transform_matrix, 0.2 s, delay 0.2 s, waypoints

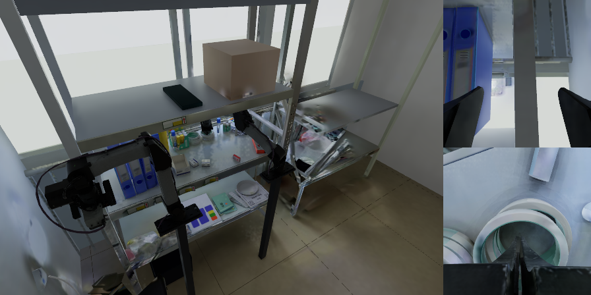R 561 -148 29, 51 -21 -84, -35 -93 2, 0. L 112 597 233, 48 2 -87, 1 100 2, 87. Camera -678 503 901, 69 -43 -58, -53 -85 0
right matrix: 0.787 -0.354 0.506 0.561 -0.284 -0.935 -0.213 -0.148 0.548 0.024 -0.836 0.029; gripper: 0.000
left matrix: -0.875 0.008 0.485 0.112 0.018 1.000 0.016 0.597 -0.484 0.022 -0.875 0.233; gripper: 0.087

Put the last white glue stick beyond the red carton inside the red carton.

right matrix: 0.695 -0.514 0.503 0.545 -0.376 -0.856 -0.355 -0.177 0.613 0.058 -0.788 0.096
left matrix: -0.874 0.008 0.485 0.112 0.018 1.000 0.016 0.597 -0.485 0.023 -0.874 0.233
